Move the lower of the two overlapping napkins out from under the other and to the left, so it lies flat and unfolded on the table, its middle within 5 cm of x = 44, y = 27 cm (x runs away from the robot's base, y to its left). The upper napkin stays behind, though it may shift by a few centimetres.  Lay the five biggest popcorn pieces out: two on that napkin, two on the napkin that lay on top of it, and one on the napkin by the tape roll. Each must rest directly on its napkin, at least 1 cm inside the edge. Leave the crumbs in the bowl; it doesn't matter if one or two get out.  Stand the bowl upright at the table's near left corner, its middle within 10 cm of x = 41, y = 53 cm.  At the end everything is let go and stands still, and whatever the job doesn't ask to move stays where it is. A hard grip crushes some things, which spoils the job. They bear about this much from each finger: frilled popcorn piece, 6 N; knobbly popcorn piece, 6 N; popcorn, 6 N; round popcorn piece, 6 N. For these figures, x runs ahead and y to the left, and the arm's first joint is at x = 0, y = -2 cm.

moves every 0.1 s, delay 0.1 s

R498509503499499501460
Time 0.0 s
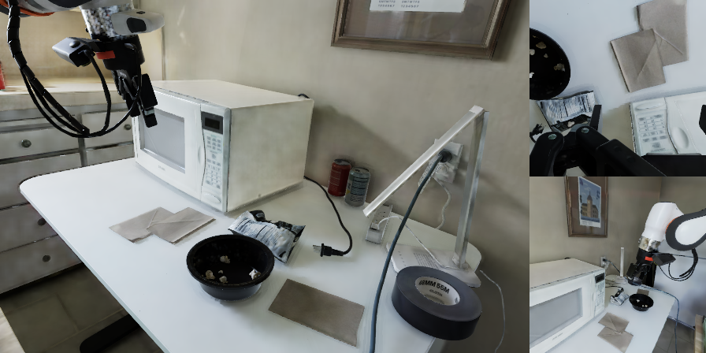C522 R440544422518596519437497577088e376441312

R496519506498499501460
R494532511497497502460
R492541515497497503460
R494541515497497503466
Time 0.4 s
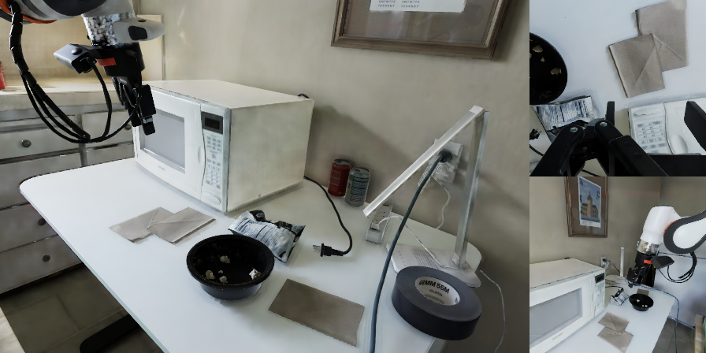C522 R438550424516597517435497576057e379440316

R494543516497497503475
R494544517496497503484
R494544518496497502495
R495545520496497502500
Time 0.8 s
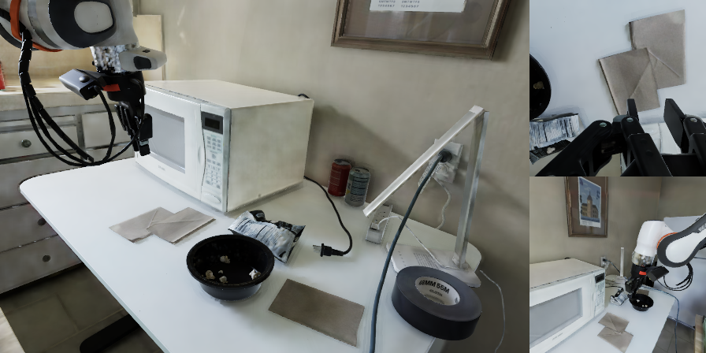C522 R435562426512598515433497574031e386439325

R496545522496497503500
R497545523496497503500
R497546524496497503500
R496547525496497504500
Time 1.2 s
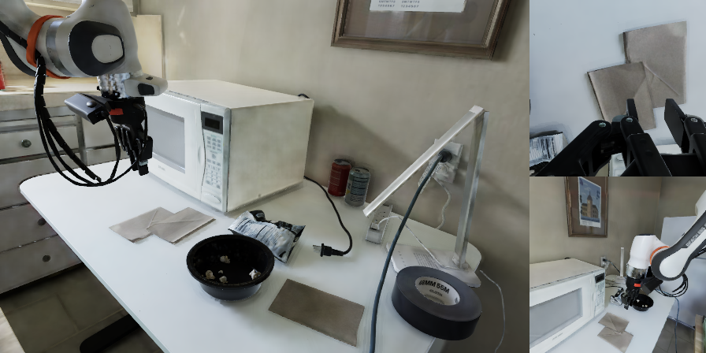C522 R433576431509599510430499571032e397440339

R495547524496497504500
R495547525497497504500
R495547525497497504500
R496546524497498504500
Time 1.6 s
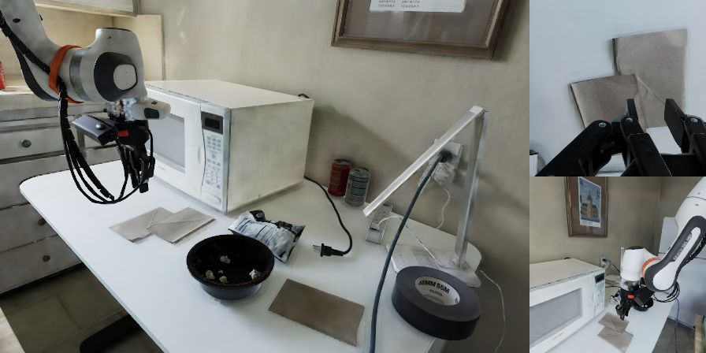C522 R430590435504600506427499568032e407444351

R499533519498499502500
R500530517498499502500
R500526516
R499523515498499501500
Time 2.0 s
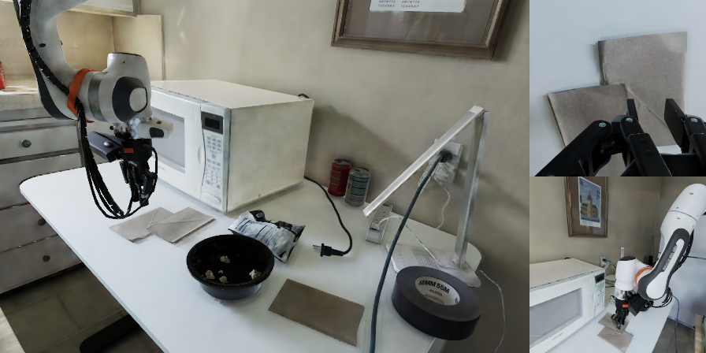C522 R428600439501600503426499567032e415450361

R499521514
R500518512499499500500
R502513509
R502510508
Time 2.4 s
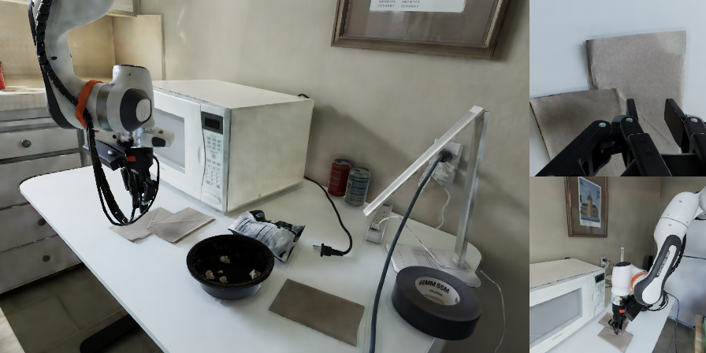C522 R427605441499600501425498566032e418453365

R503509508500499499500
R502508508
R502509508
R502510508499500499500
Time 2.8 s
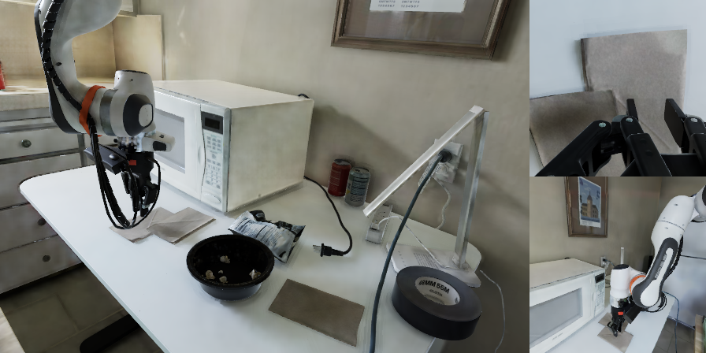C522 R427608442498600501424498565032e419455368

R502508507
R503506506
R504503505
R504501504
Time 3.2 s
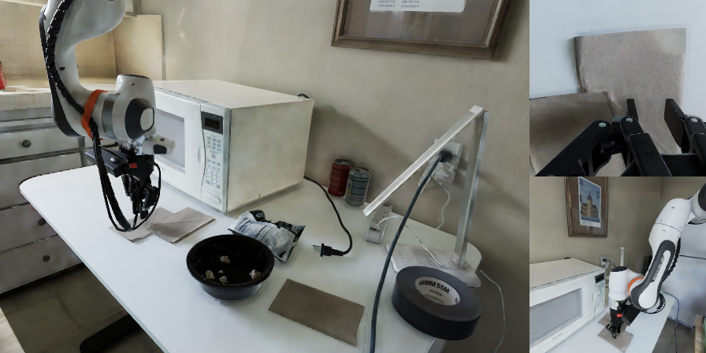C522 R426610443498600500424498565032e420457370

R504500503
R504500502
R503500502
R502500501
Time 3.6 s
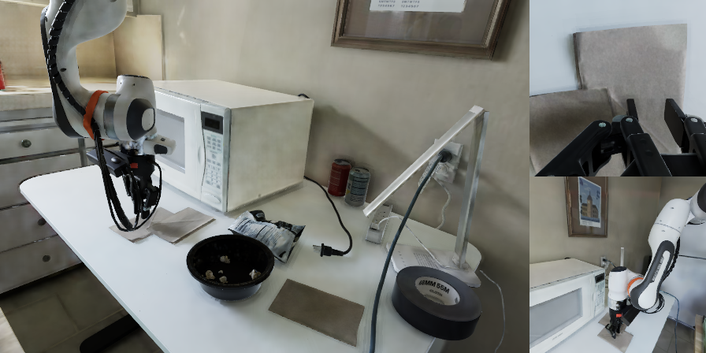C522 R427610444499600500424499565032e420457370

hold
hold
hold
hold
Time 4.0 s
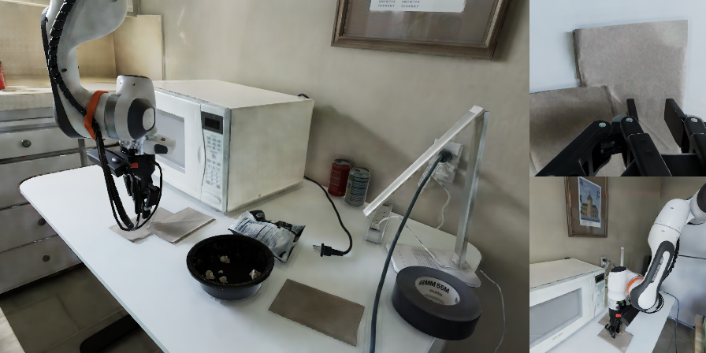C522 R427610444499600500424499565032e420457370

hold
hold
hold
R500502500
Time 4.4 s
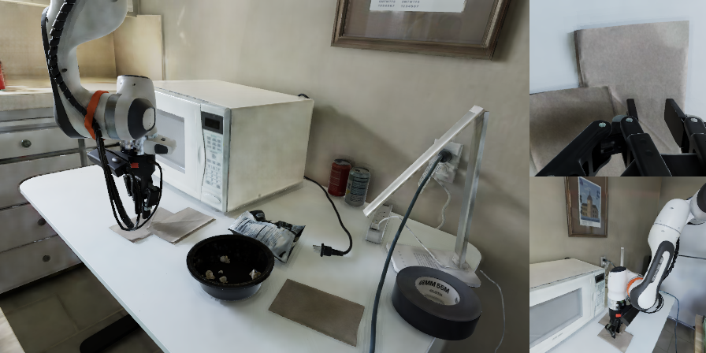C522 R427610444499600500424500565032e420457370

R500504500
R500506500
R500508500
R500509501
R499509502
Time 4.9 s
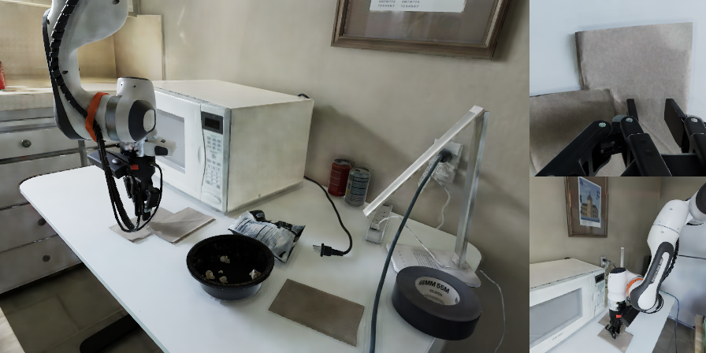C522 R427612443500600499424500565032e420458371

R499509502
R499508503
R499508504
R500508504
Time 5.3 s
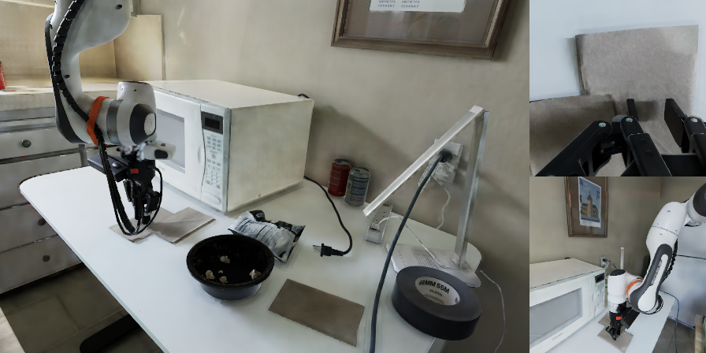C522 R427614443500600498424501565032e421459373

R500509504503500501500
R499509504503500501500
R499509504
R500500500500500500500
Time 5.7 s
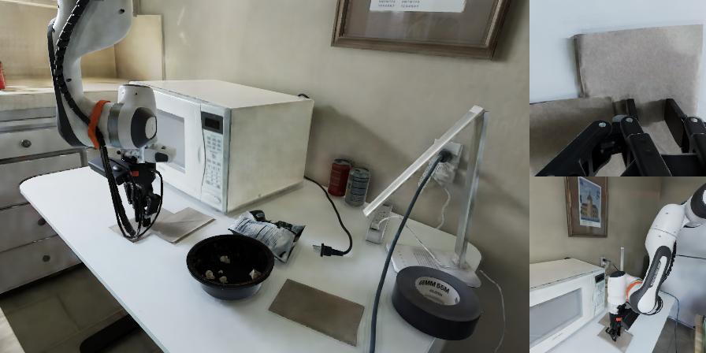C522 R427615443500600498424501565032e421460374

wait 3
R493500503
R485500507
R472501513
R462503518
R456505521
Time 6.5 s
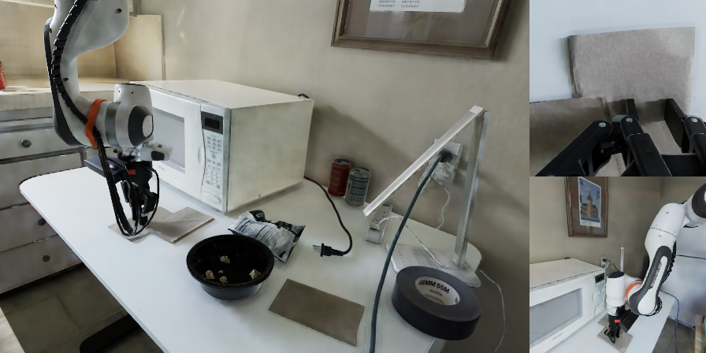C522 R422615446500600498424501565032e419461375

R458507521
R469507516
R475507513
R479507510
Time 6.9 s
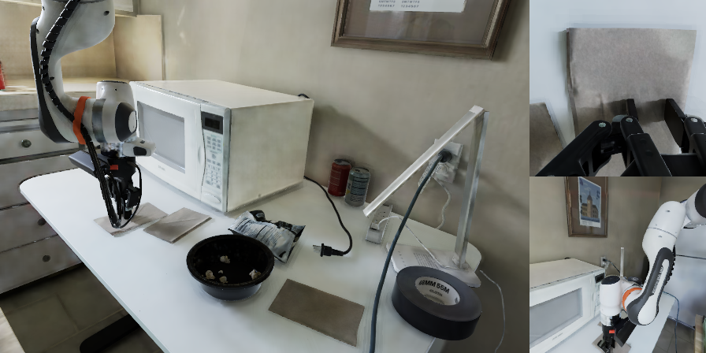C522 R411615451500600498424501565032e415462378

R480507509
R480507508
R483506506
R485506505
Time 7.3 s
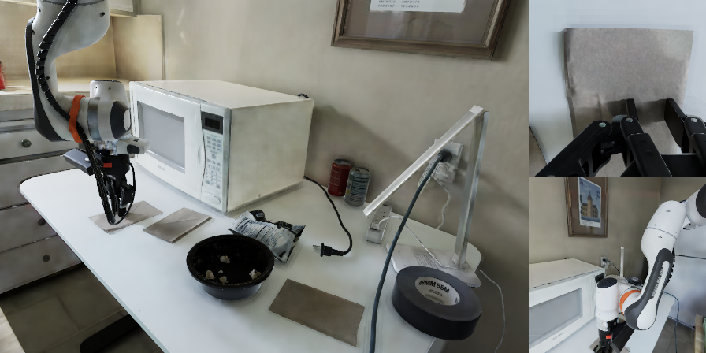C522 R406615454501600498424502565032e413463380

R487506504
R487505504
R487505504
R486505504
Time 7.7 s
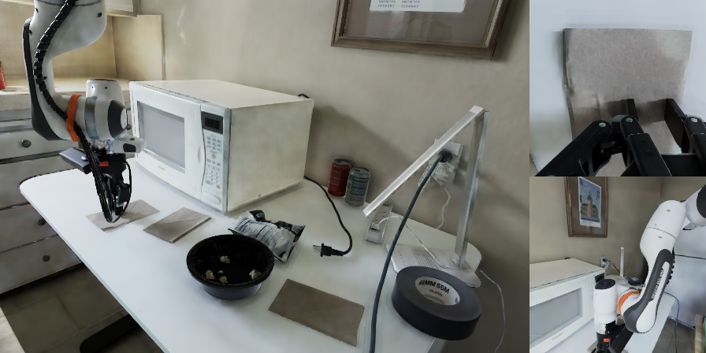C522 R404615456501600498424502565032e412463381

R487505503
R490505502
R492505501
R494505500
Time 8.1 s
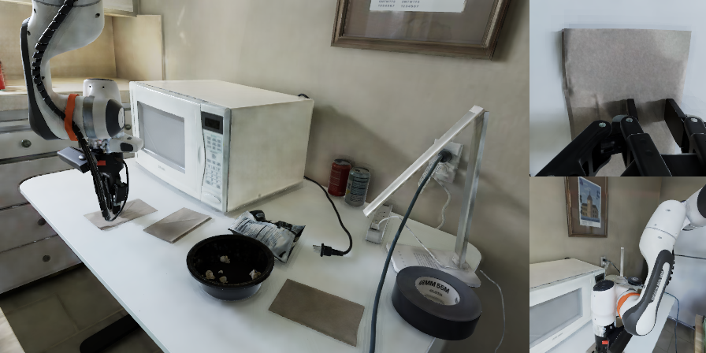C522 R402615457501600498424502565032e411464382

R494505499
R500500500500500500500
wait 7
R500490500
R500480500
R502465499500496500500
R504451496500493500500
R518441487500487501500
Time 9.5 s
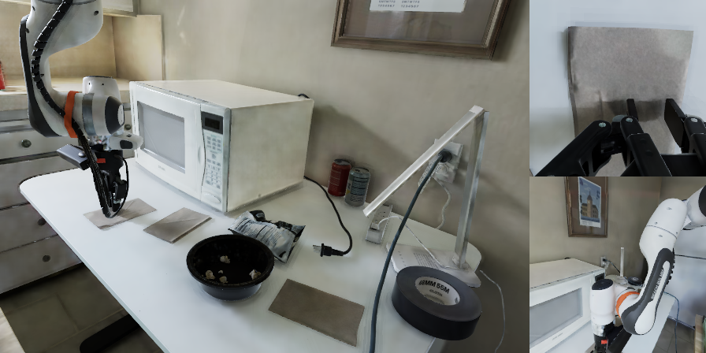C522 R402613458502600498423503564032e411462380

R532438476501484501500
R542452466501483501500
R547467459500484501500
R544480457500485501500
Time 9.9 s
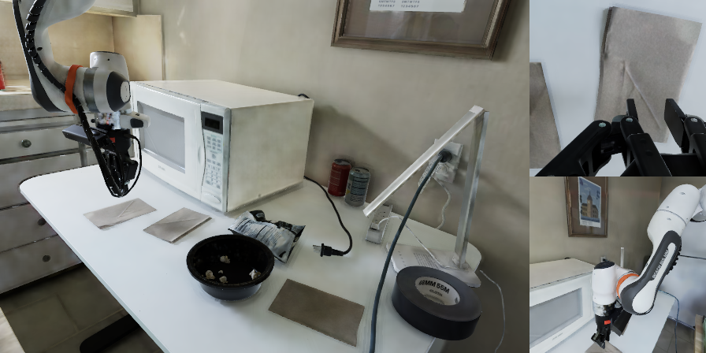C522 R412598455501600499414502551032e412454370

R540487459500486501500
R538490461501486501500
R537490464501486501500
R538490466502485501500
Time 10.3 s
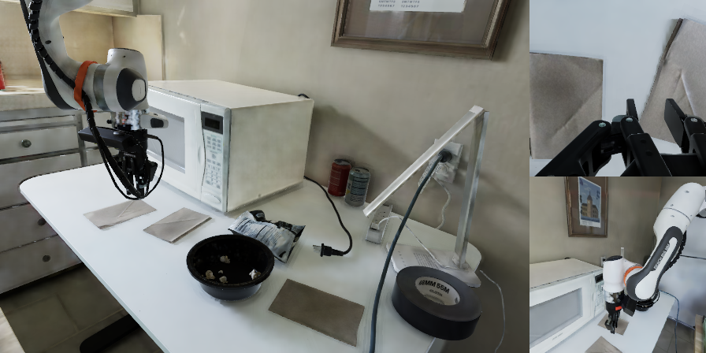C522 R426597445501600496408502539032e415451363

R538489468503485501500
R538489469504486501500
R538489469504486500500
R538490468503486500500
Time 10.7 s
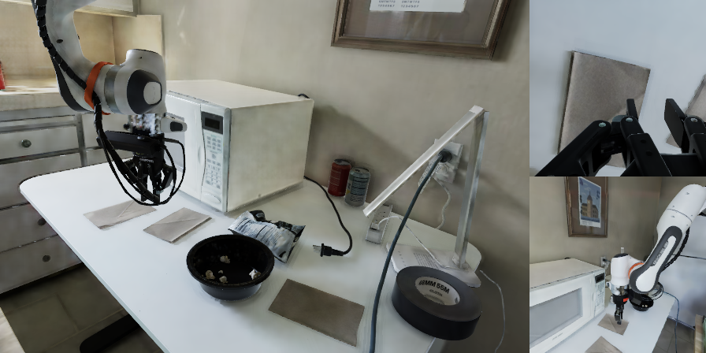C522 R437596438500600496404501528032e417449359

R538490468503486500500
R539490469503486500500
R540490469504485500500
R540490469504486500500
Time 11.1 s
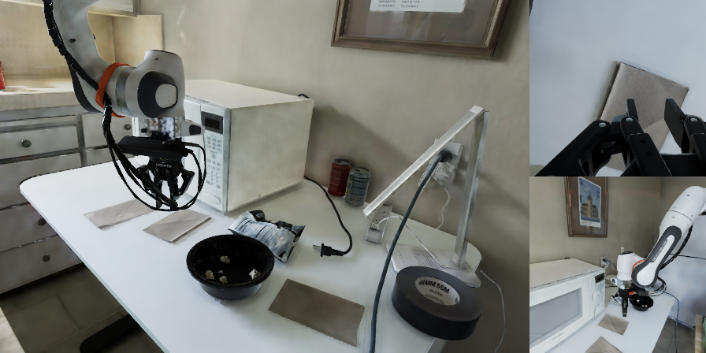C522 R450596429499600496401499513032e419448355

R541491469504486500500
R541491469503486499500
R541491469503486499500
R540491470503486499500
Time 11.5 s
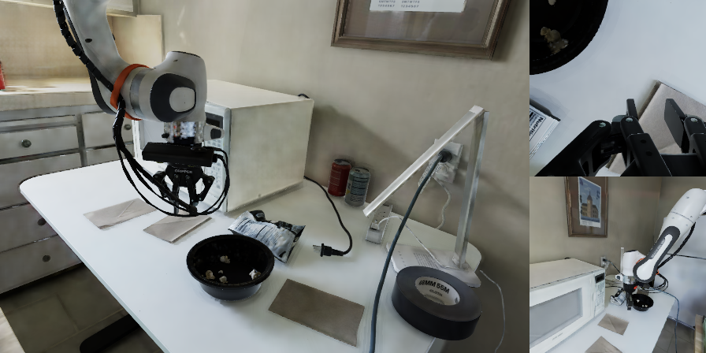C522 R463595421498600497400498500032e422448351

R541491470503486499500
R540490472503486499500
R530491480503490499500
R527491484503491499500
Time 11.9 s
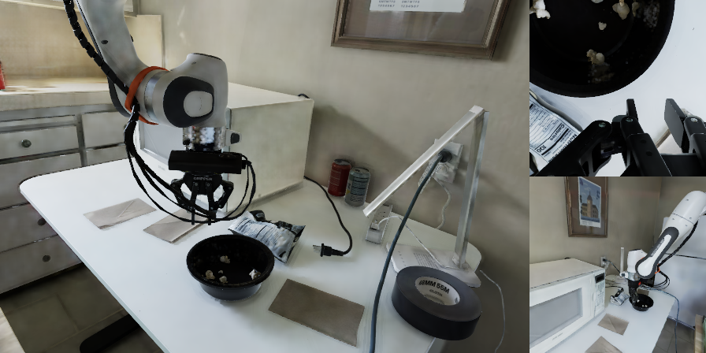C522 R475595412498600497401498487032e424448348

R523491487503491499500
R522492488503491499500
R521492488503493500500
R519493489503494500500
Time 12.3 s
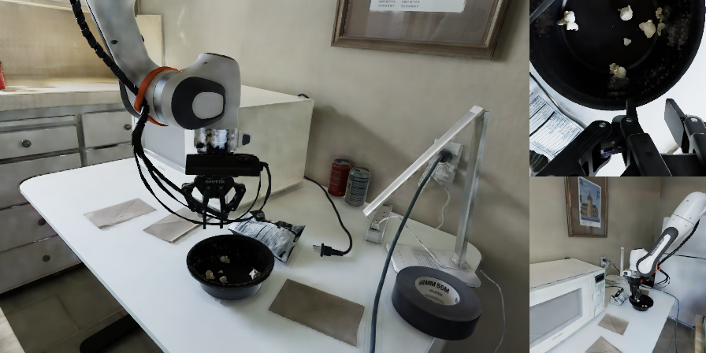C522 R480594410499600497402498480032e425448347

R514494492502496500500
R512495493502496500500
R510495494502496500500
R511495494502496500500
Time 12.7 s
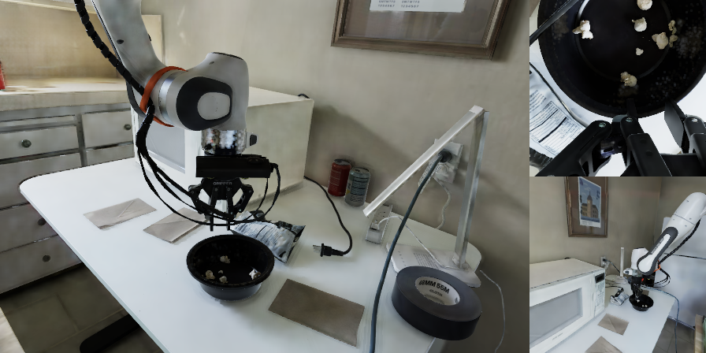C522 R484594407499600498403499476032e426448346

R512496493502496500500
R513496493502496500500
R511496494501497500500
R508497496
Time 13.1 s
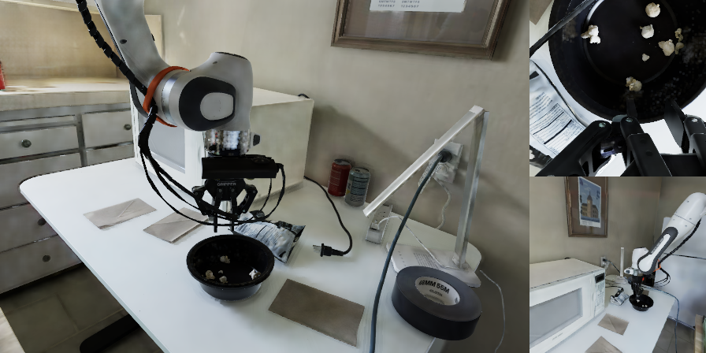C522 R486594406499600498404499474032e426448345

R506497497
R505497498
R504497498
R504497498
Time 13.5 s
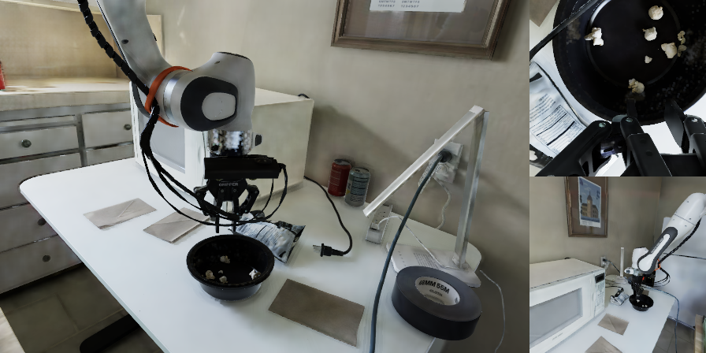C522 R487593406499600498404499473032e427448345

R504497498
R502498498
R500498499
R499499500
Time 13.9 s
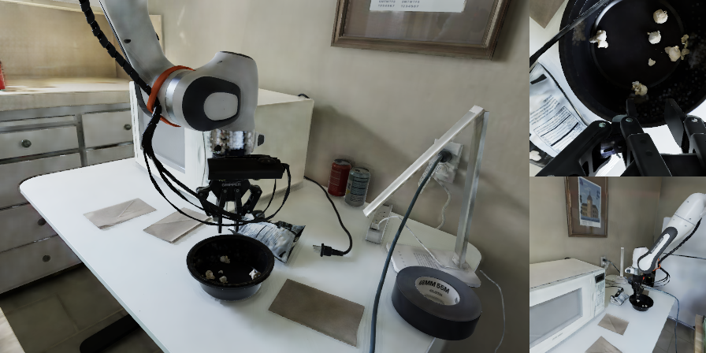C522 R488593405499600499404499472032e427448345

R498499501
R498499501
R498499501
hold
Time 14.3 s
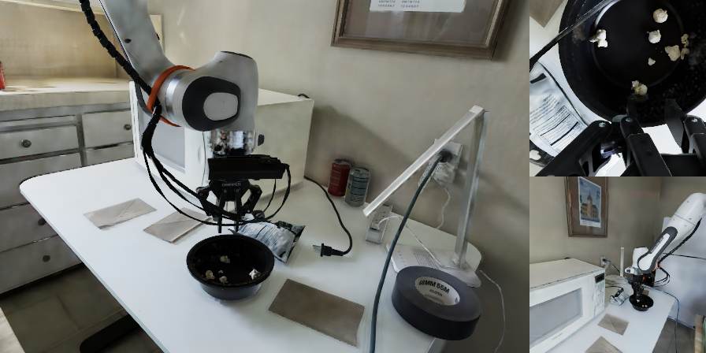C522 R488593405499600499404499472032e427448345

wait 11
R500507498
R500515498
R501527497
R502537497
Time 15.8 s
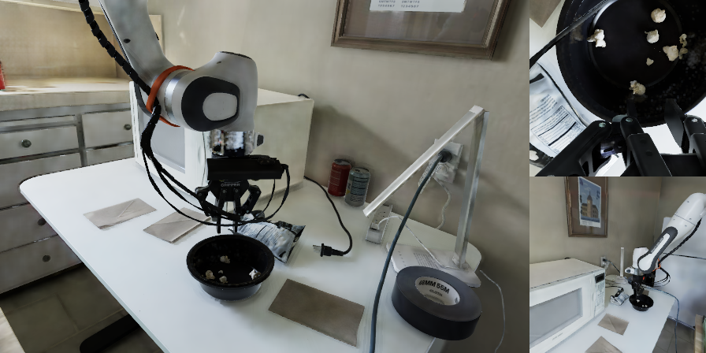C522 R487594405498600499404498472032e428449345

R505544498
R505547500
R505543503
R505537506
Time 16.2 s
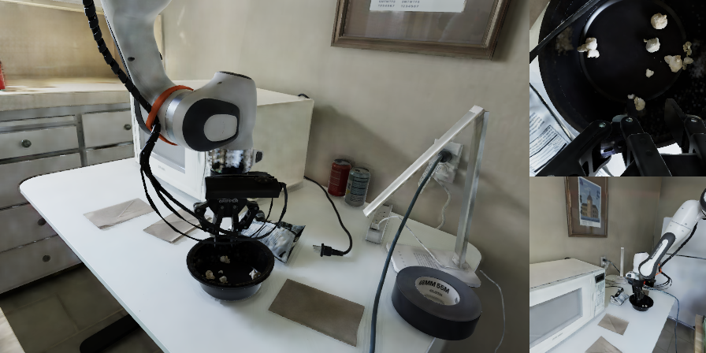C522 R486604402497600499404497473032e433452347

R506530508
R508524509
R508520509
R508518508
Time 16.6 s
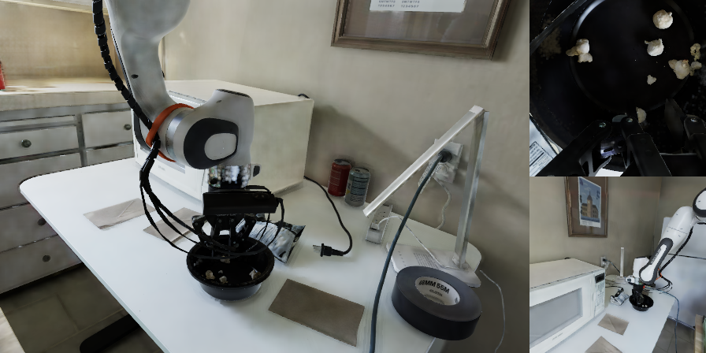C522 R486610403497600499404497473032e437455349

R508516508
R508515507
R508513507
R508512506
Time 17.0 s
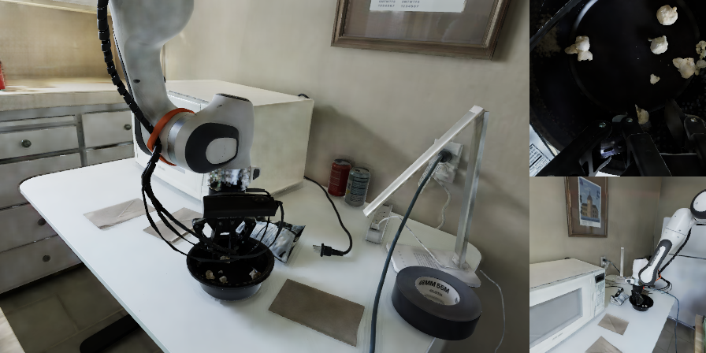C522 R486611404497600499404497473032e438456350

R508511505
R508511505
R506510504501499499490
R503508503501500499490
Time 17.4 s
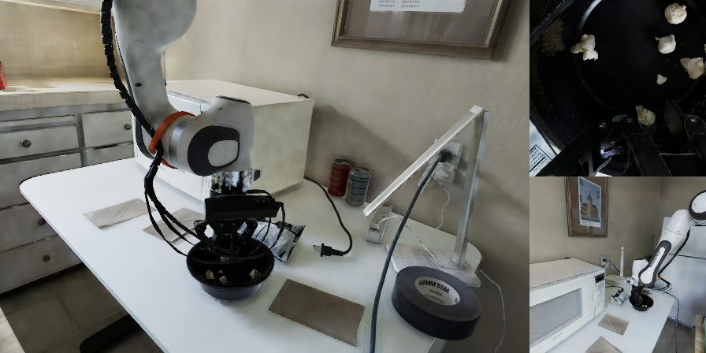C522 R487613405499600499404498473030e439458351

R502504502501500500492
hold
R500498500
R500497500
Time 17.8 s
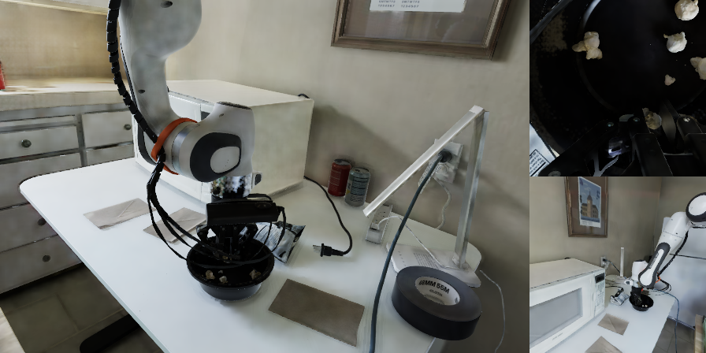C522 R488615405499600500404499473022e441459352

R499497499
R499498499
R499498499
R499498499
R499495497
R500492495
R500483494
R500475492
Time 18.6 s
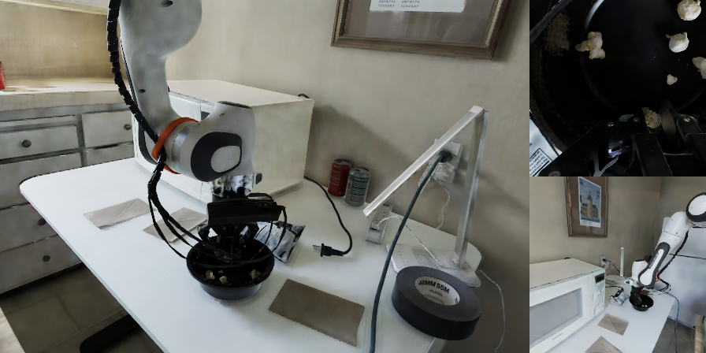C522 R489614405499600500404499473022e440458351

R498461491
R495451489
R492444490
R491442490
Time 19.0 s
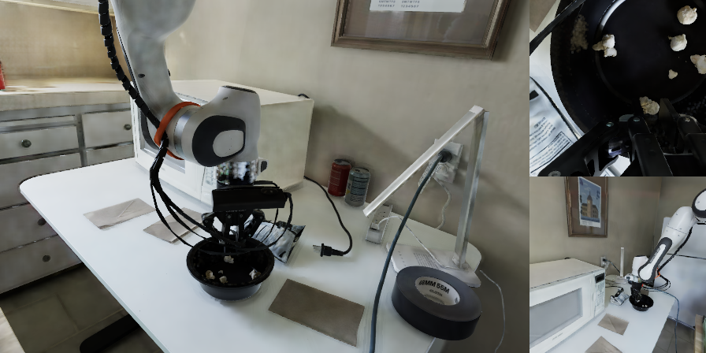C522 R491603405500600501404500473022e435453347

R489457490
R488474490
R488490491
R488498492
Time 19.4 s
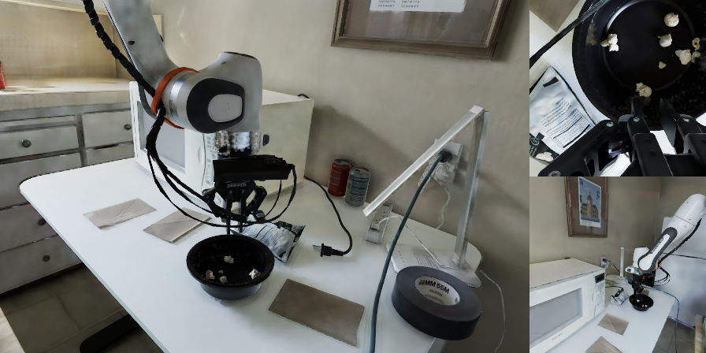C522 R491592404501600500404501473022e428448344

R490501493
R492500495
R494498496
R496497498
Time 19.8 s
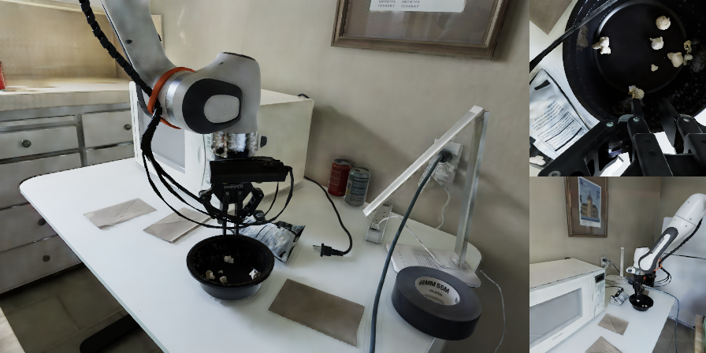C522 R489593403499600500404499473022e427448344

R498497499
R499497500
hold
hold
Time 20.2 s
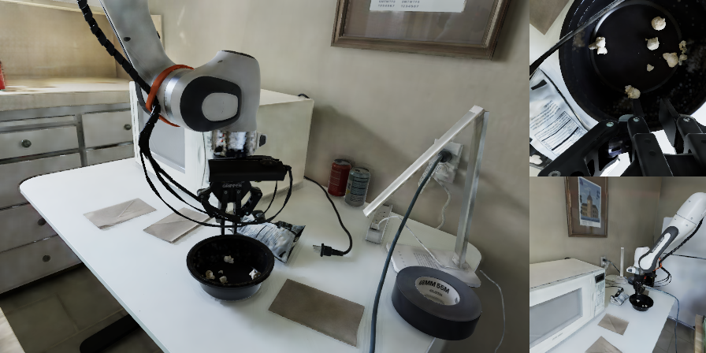C522 R488592403499600500404499472022e426447343

hold
hold
hold
R502510502500500500510
R503518503499500500510
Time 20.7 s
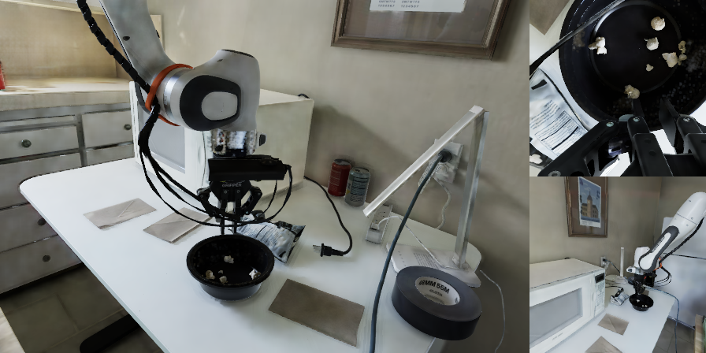C522 R488592403499600500404499472024e427447343

R505530504499500500508
R507540506
R509535507
R510536510
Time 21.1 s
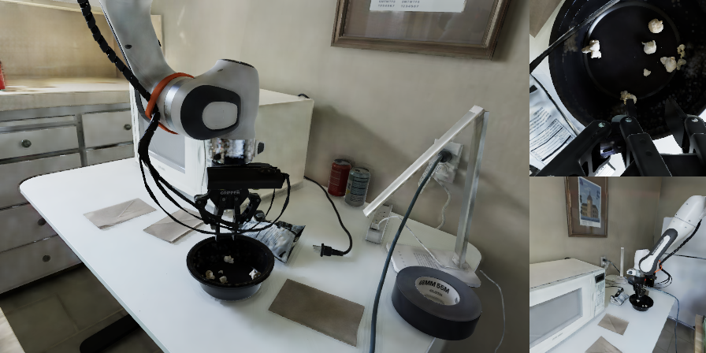C522 R487599402497600499404497472032e430449345

R511533511
R512529511501501497500
R511527511501501497500
R510525510
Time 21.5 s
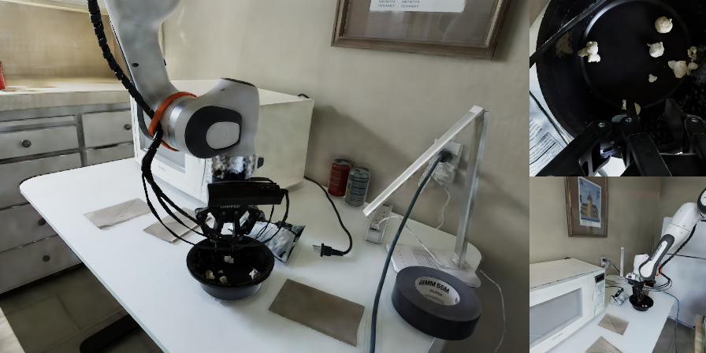C522 R487605402497600499404497472032e435453347

R509523509
R509521509
R509520509
R509517509
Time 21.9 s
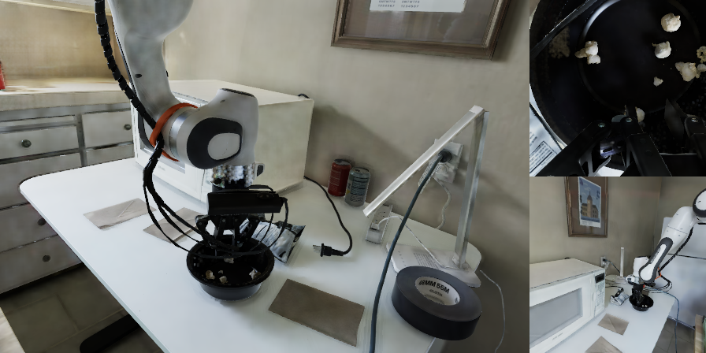C522 R487609403497600500404497472032e438455348

R509516509
R509516509
R509515508
R509515508
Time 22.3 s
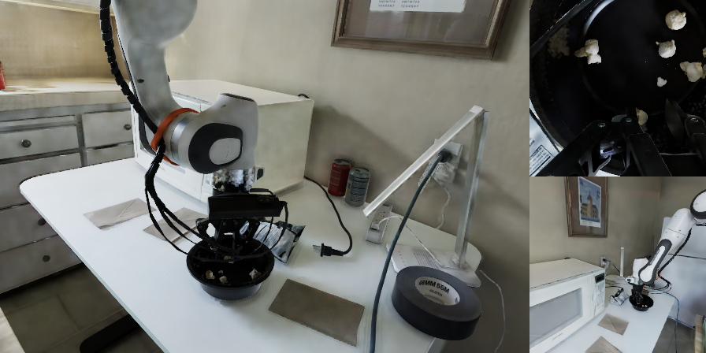C522 R488611403497600500404497472032e439457349

R508513507
R508512507
R508511507
R508510507
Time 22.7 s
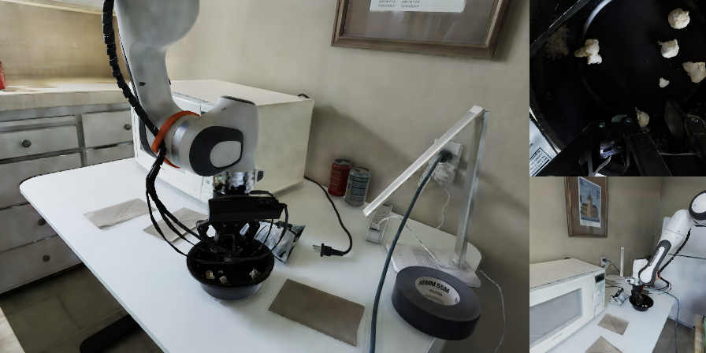C522 R488612404497600500404497472032e440457350

R508510507
R508510507
R506509506
R504507504
R503504502
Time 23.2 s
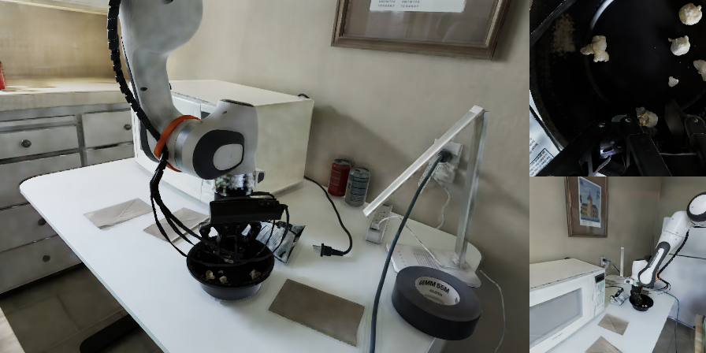C522 R489614405499600500404499473032e441459351

hold
hold
R499498499
R499498499
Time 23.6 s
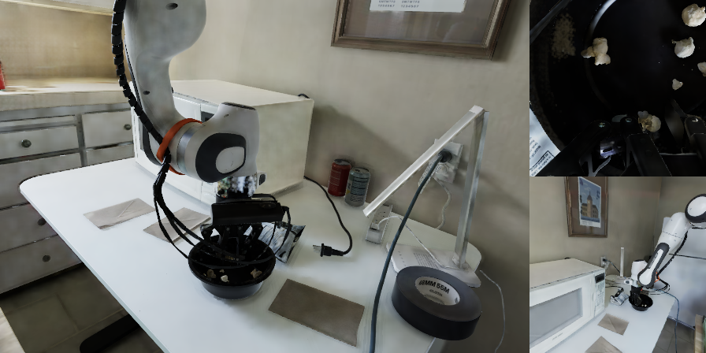C522 R490615405499600500404499473032e442460352

R499498499
R499498499
R499498499
R499498499
R499498499
R499498499
R499498499
R499498499
R499498499
R499498499
R498498499
R498499499
R498499499
R498499499
R498500499
R498500499
hold
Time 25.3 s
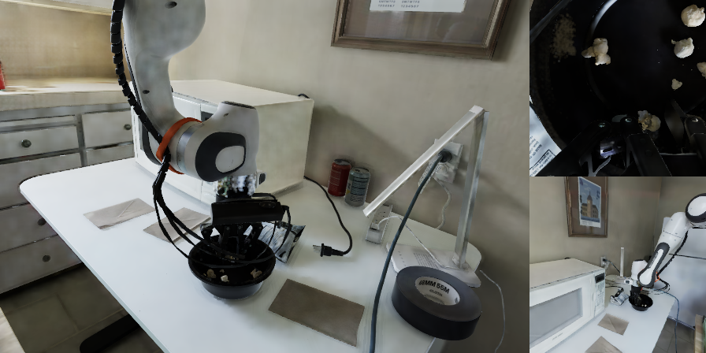C522 R490614405499600500404499473032e442459352

hold
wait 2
R500500500500500500495
R500500500500500500495
hold
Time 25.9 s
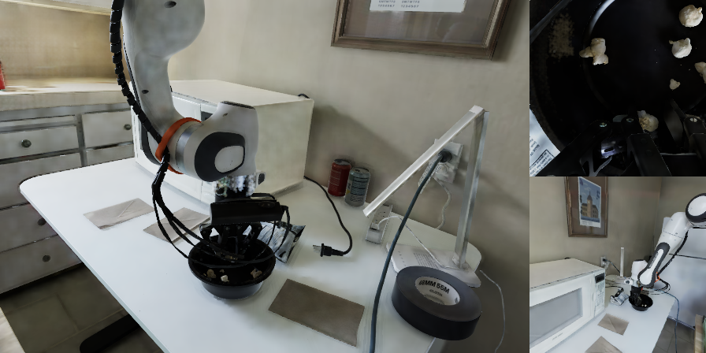C522 R490614405499600500404499473027e442459352

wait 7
R500500501
R499500502
R499500502
R498499502
hold
